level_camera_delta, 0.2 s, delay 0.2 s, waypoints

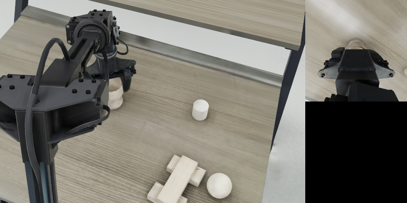R -80 544 450, 1 100 1, 97 -1 26, 48. Camera 593, 0 80 61, 100 0 0

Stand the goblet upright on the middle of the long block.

R507481488499501500455
